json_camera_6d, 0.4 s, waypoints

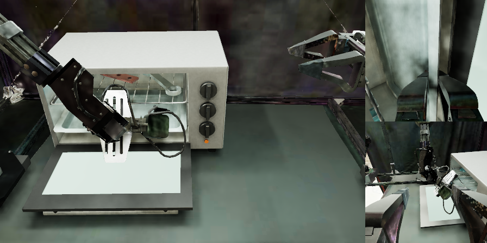R 178 -95 480, -100 -5 2, 5 -53 85, 60. L -147 22 759, -2 12 99, 1 99 -12, 7. Camera 510, -1 -84 -55
{"right": {"position": [0.178, -0.095, 0.480], "rotation": [0.034, -0.847, -0.530, 0.045, -0.529, 0.848], "gripper": 0.060}, "left": {"position": [-0.147, 0.022, 0.759], "rotation": [1.000, -0.004, 0.016, 0.006, 0.992, -0.123], "gripper": 0.007}}

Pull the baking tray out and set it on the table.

{"right": {"position": [0.178, -0.095, 0.480], "rotation": [0.034, -0.847, -0.530, 0.045, -0.529, 0.848], "gripper": 0.060}, "left": {"position": [-0.144, 0.097, 0.626], "rotation": [1.000, -0.011, 0.005, 0.011, 0.992, -0.124], "gripper": 0.000}}
